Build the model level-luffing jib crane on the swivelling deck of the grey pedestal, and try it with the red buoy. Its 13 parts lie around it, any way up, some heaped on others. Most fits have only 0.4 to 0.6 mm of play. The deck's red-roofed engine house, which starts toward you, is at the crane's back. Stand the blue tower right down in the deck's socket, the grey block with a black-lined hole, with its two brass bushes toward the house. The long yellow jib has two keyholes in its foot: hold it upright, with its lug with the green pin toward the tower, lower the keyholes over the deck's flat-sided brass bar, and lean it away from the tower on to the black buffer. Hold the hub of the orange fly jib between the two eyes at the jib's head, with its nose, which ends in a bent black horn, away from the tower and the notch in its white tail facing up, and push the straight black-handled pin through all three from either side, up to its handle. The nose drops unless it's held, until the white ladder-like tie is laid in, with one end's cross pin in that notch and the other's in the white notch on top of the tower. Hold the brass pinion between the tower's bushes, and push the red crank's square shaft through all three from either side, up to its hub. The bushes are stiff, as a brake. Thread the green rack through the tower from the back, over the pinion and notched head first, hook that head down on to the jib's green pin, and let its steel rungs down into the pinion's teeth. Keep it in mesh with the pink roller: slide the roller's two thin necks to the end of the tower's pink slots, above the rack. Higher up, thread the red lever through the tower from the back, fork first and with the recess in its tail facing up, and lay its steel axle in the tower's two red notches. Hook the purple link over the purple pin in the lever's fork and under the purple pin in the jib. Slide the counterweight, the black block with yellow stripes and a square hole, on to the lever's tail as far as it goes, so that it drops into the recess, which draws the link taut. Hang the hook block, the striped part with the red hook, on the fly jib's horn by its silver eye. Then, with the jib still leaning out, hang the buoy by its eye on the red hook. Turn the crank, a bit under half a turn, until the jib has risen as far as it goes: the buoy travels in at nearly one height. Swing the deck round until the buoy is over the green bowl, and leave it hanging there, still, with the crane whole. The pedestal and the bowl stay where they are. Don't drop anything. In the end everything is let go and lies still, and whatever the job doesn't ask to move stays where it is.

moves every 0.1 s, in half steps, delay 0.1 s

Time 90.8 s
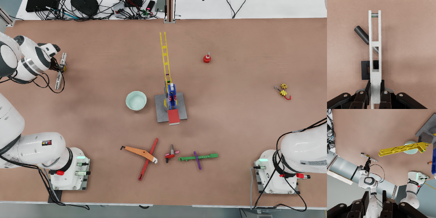C568 R529636424420558485540534415028e627609322 L328760426502598520599501486018e355614337

L502500496500500500481
L502500496500500500481
L502500496
L502500496
L502500496
L502500496
L502500496
L502500496
L502500496
L502500496
L502500496
L502500496
L502500496
L502500496
L502498496
L502496496
L502484496
L502472496
L506448496498502500490
L510424494
L530418487492512500490
L545420477486518502490
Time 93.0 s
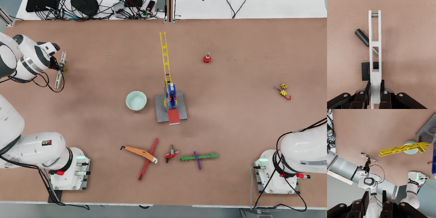C568 R529636424420558485540534415028e627609322 L329757427503598521599501484018e356613335

L565446462478526505490
L577470452472530507490
L557484456478522507490
L545496459478520511490
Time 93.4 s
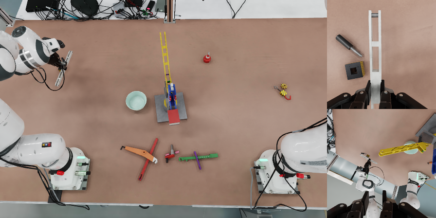C568 R529636424420558485540534415028e627609322 L339752424505599512595499470018e359610331

L533502457478520513490
L519516461480516513490
L511526470486512510490
L497522478490506508490
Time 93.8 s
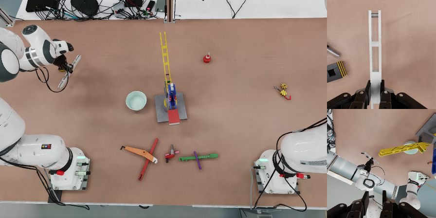C568 R529636424420558485540534415028e627609322 L347754420503600504592499460018e362610332

L488526484492502508490
L484524492496502508490
L482522499498502508490
L482514503498502508490
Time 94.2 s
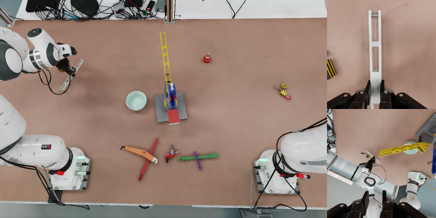C568 R529636424420558485540534415028e627609322 L348759417503600500591498459018e362611334

L484512502498502508490
L484510506500502506490
L486508508500502506490
L486508508500502506490
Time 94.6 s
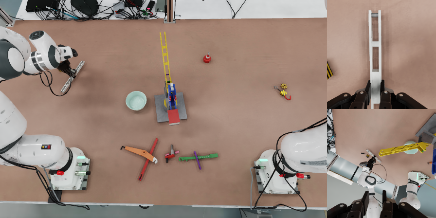C568 R529636424420558485540534415028e627609322 L348763417502600500591498459018e362613336

L486510508500502506490
L488508508
L488506508
L488500508
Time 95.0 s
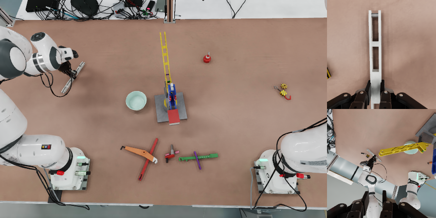C568 R529636424420558485540534415028e627609322 L347765416502600500591498459018e362614337

L490496510
L490496510
L490496510
L490496510
L490496510
L490496508
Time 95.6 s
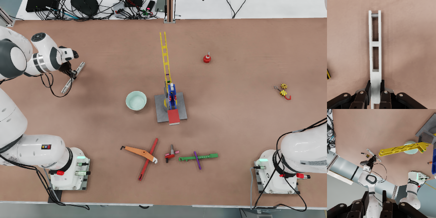C568 R529636424420558485540534415028e627609322 L347765417501600500591499458018e362614338

L492496504
L494498500
hold
hold
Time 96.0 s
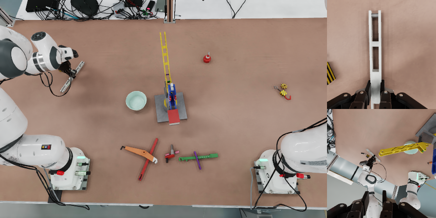C568 R529636424420558485540534415028e627609322 L346765418500600501590501457018e362614338

hold
hold
hold
hold
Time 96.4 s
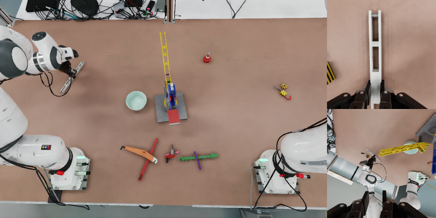C568 R529636424420558485540534415028e627609322 L346765418499600501591501458018e363614338

hold
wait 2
L500498500
L500496502500500500516
L500496502500500500516
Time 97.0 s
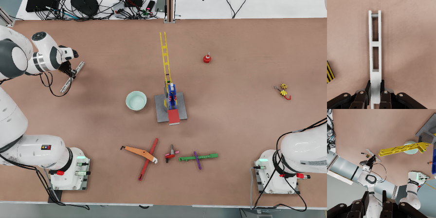C568 R529636424420558485540534415028e627609322 L346765418499600500591501458018e363614338

L500496502500500500516
L500496500500500500507
hold
hold
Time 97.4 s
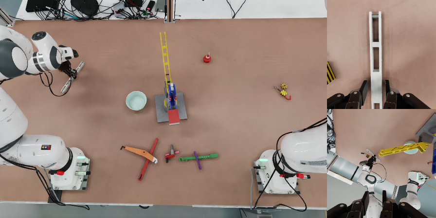C568 R529636424420558485540534415028e627609322 L346765418499600500591501458034e363614338

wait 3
R496504498502498498500 L500496500
R494506498504496498500 L500494500
R480528491514488496500 L500486500
R468548485526480491500 L500476500
R447582474544464485500 L502458498
R433608464555450478500 L502440498
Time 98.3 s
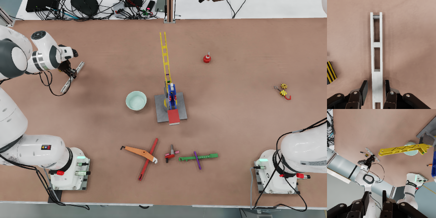C568 R525638422421559484545539420028e626609322 L346764418499600500591501458034e363614337

R421624452565438476500 L510418496502496496500
R416628448569430476500 L516404496502492494500
R420626444571424478500 L536390495500484488500
R426620444571420478500 L554380492499476480500
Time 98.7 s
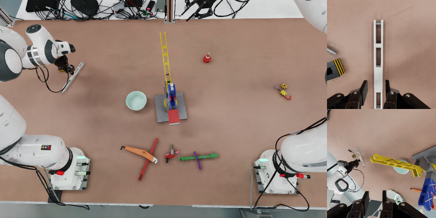C568 R512655414433572483570553452028e621610323 L347754419500600500592499460034e363610331

R434612444569418480505 L582368492499468470500
R438604444569416482505 L606358493499464462500
R440598444566414484506 L624350490497466458500
R442594442564412484500 L632346488497468456500
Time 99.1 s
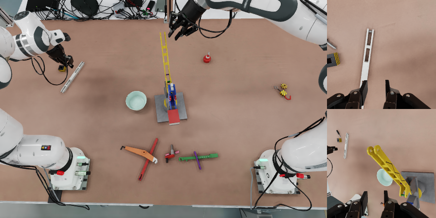C568 R500672404447583485584554503033e615611323 L356734418513599498596487475034e363603320

R444588440562410484500 L638346488497472454500
R444584440562408484500 L640350490499476454500
R444578438560408486500 L642354492497480454500
R444576438558406486500 L644356496497484454500
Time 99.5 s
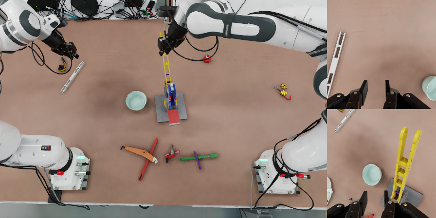C568 R490685392458590490574540554033e610612322 L375712415534594498594466489034e364599308

R446572436554406486500 L646360500497488454500
R448568436554404486500 L648362504497490456500
R450564435552404488506 L650364508497494456500
R450562435550402489506 L652366511495496458500
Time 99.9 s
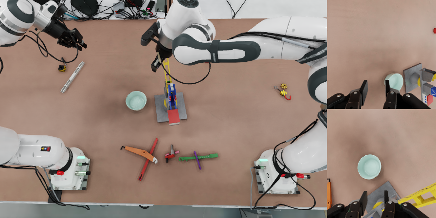C568 R481695380467594498540516590034e605613322 L396690414553585497585447496034e364597301

R452560433550402489507 L653370515495500458500
R452558431548402489500 L651374520495500458500
R454556427546402489500 L643384520495502460500
R454556425546400489500 L635392520495504464500
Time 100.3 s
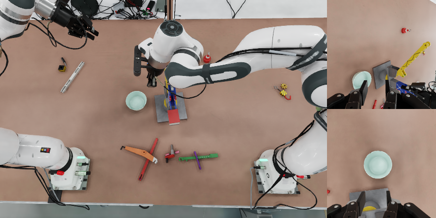C568 R472704367471596505493493599041e600614321 L418671413568573494573431499034e366597300

R458554425546400489500 L617408519493504468500
R458554425544400489500 L603420521493504470500
R462552421544400489500 L581440524495504476500
R462552421542400489500e470514495 L563456524497502480500
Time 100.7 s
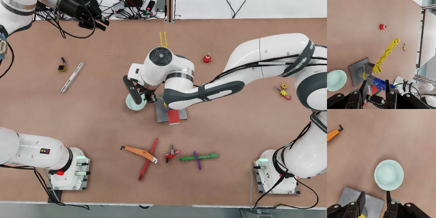C568 R465711353472595511445474580041e596616320 L434657412577563490563422500034e367597301

R466552419542400491500 L543472525498500484500
R470552419542398491500 L531482525500500486500
R474556423542398489500 L523488523500498490500
R478556423542398489500 L519490523500498490500
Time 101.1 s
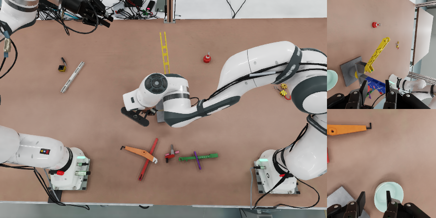C568 R460719337469594514413466537041e591618319 L438653412580559488560420500034e367598303

R482558423542398491500 L519492523500498490500
R484560422540398491500 L519492523502498490500
R492564422538398491500 L519494523502498492500
R496564424538398491500 L515498522502498494500
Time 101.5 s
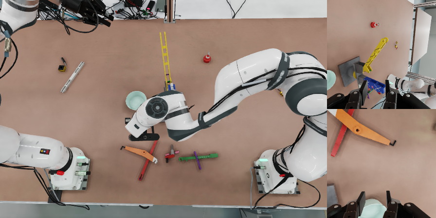C568 R457727323465593516407468483041e588620318 L439652412581558488558419500034e368598303

R500564424536398491500 L509500520
R504566424536398493500 L502500514
R508562424534402493500 L498500510
R510560426532408495500 L496500504
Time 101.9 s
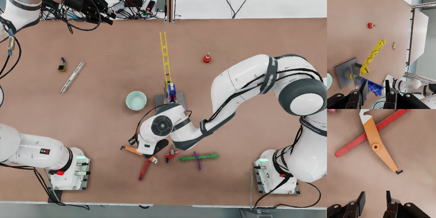C568 R457736309462592512428479434041e584623319 L441652414582556488557418501034e368598306

R508558438526422495500 L496500500
R503556452522434497500
R495554474518452499500 L498500496
R488554490514468500500 L498500496
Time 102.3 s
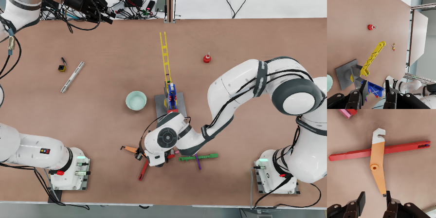C568 R459744298460591507457488410041e581627321 L441652415582556489556417500034e368598306

R486544504510480500500 L500500494
R482530513508488502500 L500500494
R478516517508492502500 L500500494
R481508521508494502500 L498500494
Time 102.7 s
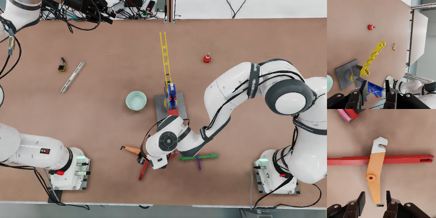C568 R459750295460592505465490407041e579630322 L441652415582556489556417500034e368598306

R483506521508494502500 L498500496
R485506520508494502500 L498500496
R485508518508496502500 L498500496
R488508516506496502500 L498500496
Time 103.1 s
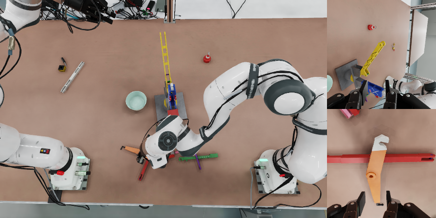C568 R458750296460591506467491406041e579631322 L441652415582556489556417500034e368598306

R490508510 L498500496
R494504504 L498502496
hold
hold
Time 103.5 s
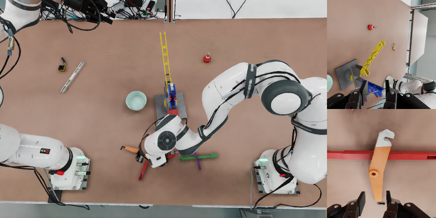C568 R457751297459591507468493405041e578632322 L441652415582556489557417500034e368598305

R502498502
R504498502
R504498502
R504498502
R504498502
R504498502
R504498502
R504496500
R504496500
R504496500
R504496500
R504496500
R504496500
R504498500
R504498502
R504498502
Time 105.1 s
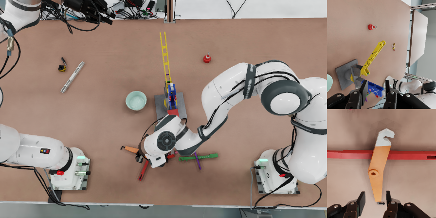C568 R456751297459591507468493405041e578632322 L441652415582556489557418500034e368598305

R502500502
R500504502502500498500
R494516502504500496508
R488526500506498496508
R480536499504498498507
R472544499
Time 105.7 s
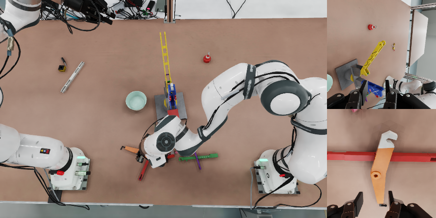C568 R457752298461591509468496405049e577632322 L441652415582556489557418500034e368598305

R470542501
R468546499
R468546497
R468546497
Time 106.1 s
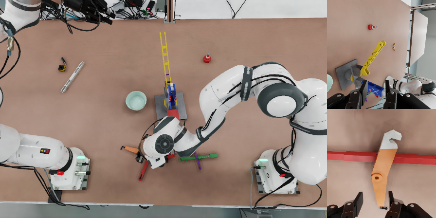C568 R456755299461591511469498405049e575634321 L441652415582556489557418500034e368598305

R470542495
R470540495
R470540495
R472536495
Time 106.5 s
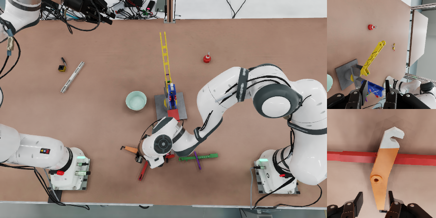C568 R455758299461592510470498405049e574636322 L441652415582556489557418500034e368598305

R474536495
R474536495
R476534495
R478530495
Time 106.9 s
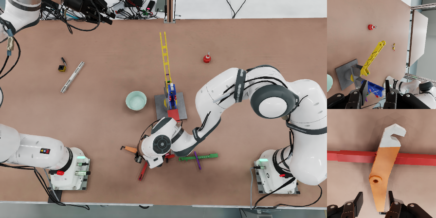C568 R454760299461592510470498405049e573638322 L441652415582556489557418500034e368598305

R478528493
R480526493
R480524493
R482524495
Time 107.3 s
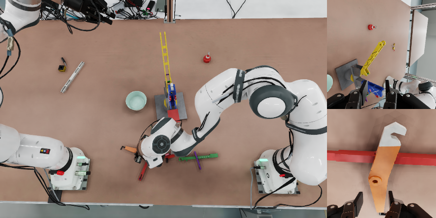C568 R454760299461592510470498405049e572639322 L441652415582556489557418500034e368598305

R484522494496502500460
R486518494496500500460
R492508496498500500460
R496502498498500500469
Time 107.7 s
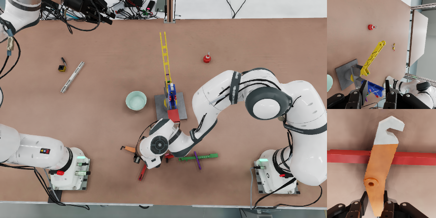C568 R451763299461592509469497405029e570642322 L441652415582556489557418500034e368598305

R502500498500498500474
R506498498500498500474
R506498498500498500474
R506498498
R506498498
R506498498
R506500498
R506500498
R506500500
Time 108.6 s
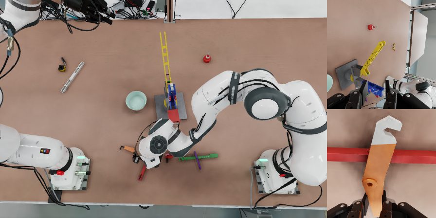C568 R451764298461591509469496405026e570643322 L441652415582556489557418500034e368598305

R506500500
R506500500
R506500500
R506500500
R506500500
R506500500
R506498500
R506496500
R506482502
R506470502
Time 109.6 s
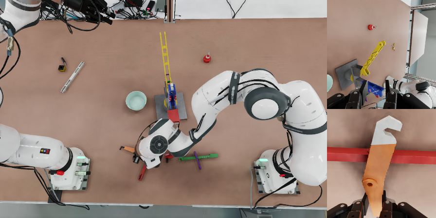C568 R451764298460591509469496405026e570642322 L441652415582556489557418500034e368598305

R504442506500504498490
R502412512500508498490
R499384538496520498490
R502368562496532498490
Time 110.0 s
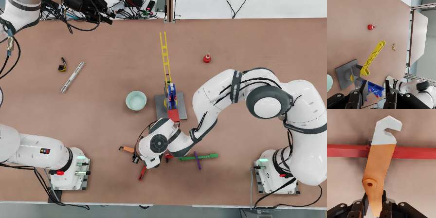C568 R450759298460591507468494405026e572640323 L441652415582556489557418500034e368598305

R507362594492552496490
R513360614488566494490
R522356625482582495490
R524348627478592497490
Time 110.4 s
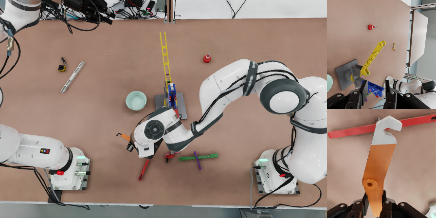C568 R449742311462592511447488416026e578632323 L441652415582556489557418500034e368598305

R527340617472598499490
R531334607468598501490
R537338585464598501490
R542344569460596501490
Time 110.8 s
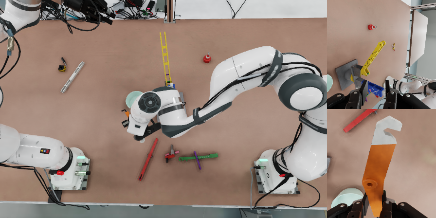C568 R453722329468594514416479451026e587623322 L441652415582556489557418500034e368598305

R541360547456596501490
R541374533454594503490
R537392519450592503490
R534404509448590504490
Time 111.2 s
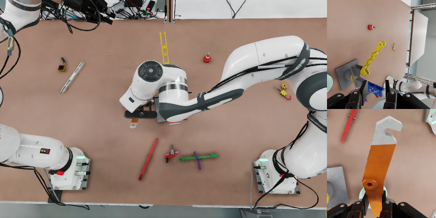C568 R459704338471595508404471500026e594617320 L441652415582556489557418500034e368598305

R530414503446590502490
R526418501446590502490
R520424497446588502490e523476479
R516428498446588500490
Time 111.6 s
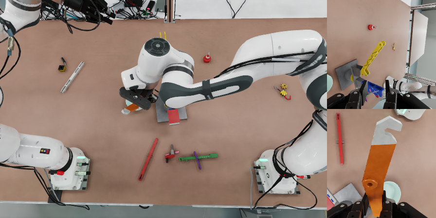C568 R464696341470595496416476549026e599614319 L441652415582556489557418500034e368598305

R512430498444586500490
R510432500444586498490
R508432502442586498490
R506432506442586496490
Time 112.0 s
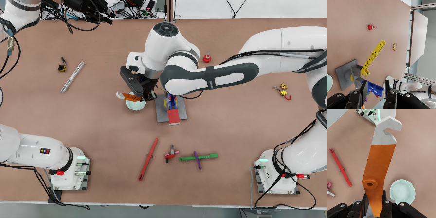C568 R465690342465592484446494584026e602612318 L441652415582556489557418500034e368598305

R504436508442584496490
R502438510442584494490
R500440512440584494490
R498442516440582494490
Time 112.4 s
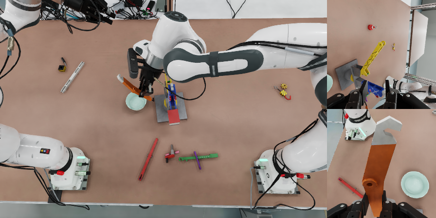C568 R466686345459587475487522597026e605611319 L441652415582556489557418500034e368598305

R497442520438582494490
R495442524438582494490
R493442528438580494490
R493444530436580494490
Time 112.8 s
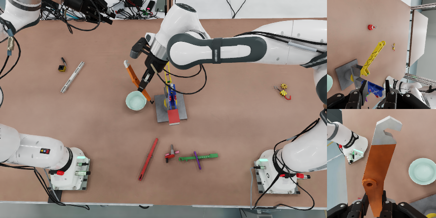C568 R467682349451581467527550582026e607611319 L441652415582556489557418500034e368598305

R493452518454556497490
R494460504474534499490
R494464492488516500490e499486474
R490464486494510502490
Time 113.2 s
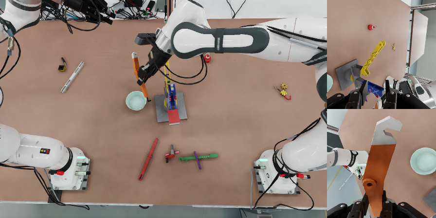C568 R467680354444575465548564560026e608611320 L441652415582556489557418500034e368598305

R492464486496506502490
R492466486496506504490
R494470488
R496482492
